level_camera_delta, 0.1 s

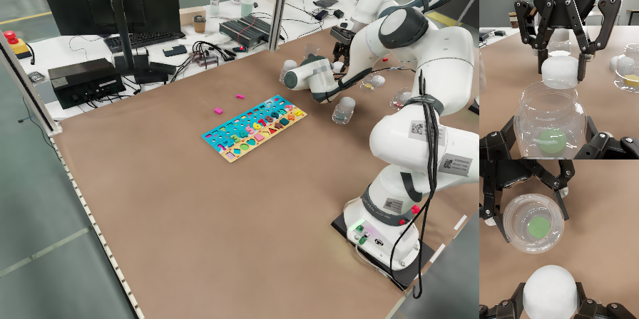R 547 705 1256, -12 99 -6, -41 1 91, 61. L 481 735 1205, 66 34 67, 71 0 -71, 77. Camera 775, 6 75 66, 100 -8 0

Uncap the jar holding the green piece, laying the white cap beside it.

R498526500500507500460 L500502498500500500460
